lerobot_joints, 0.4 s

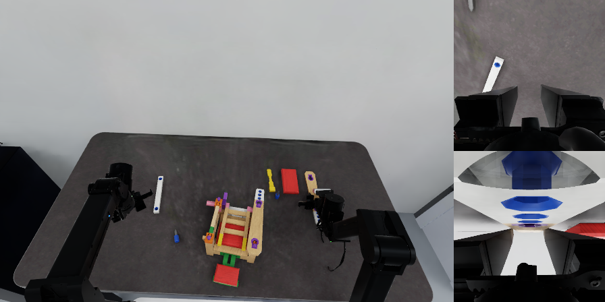R joints -2 114 43 44 0 0, 477 -322 14, 87 -2 -50, 2 100 0, 38. L joints 7 83 71 -62 -7 -26, 304 365 145, 24 16 -96, -55 83 1, 28. Camera -55 41 886, 66 1 -75, 4 -100 2
{"right_j1.pos": -2.2, "right_j2.pos": 114.0, "right_j3.pos": 42.7, "right_j4.pos": 43.5, "right_j5.pos": -0.4, "right_j6.pos": -0.1, "right_grip.pos": 44, "left_j1.pos": 7.4, "left_j2.pos": 83.1, "left_j3.pos": 71.2, "left_j4.pos": -62.3, "left_j5.pos": -7.3, "left_j6.pos": -25.6, "left_grip.pos": 32}

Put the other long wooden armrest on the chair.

{"right_j1.pos": -2.3, "right_j2.pos": 111.2, "right_j3.pos": 42.2, "right_j4.pos": 40.8, "right_j5.pos": -1.3, "right_j6.pos": -0.6, "right_grip.pos": 0, "left_j1.pos": 7.4, "left_j2.pos": 83.1, "left_j3.pos": 71.2, "left_j4.pos": -62.3, "left_j5.pos": -7.3, "left_j6.pos": -25.6, "left_grip.pos": 33}
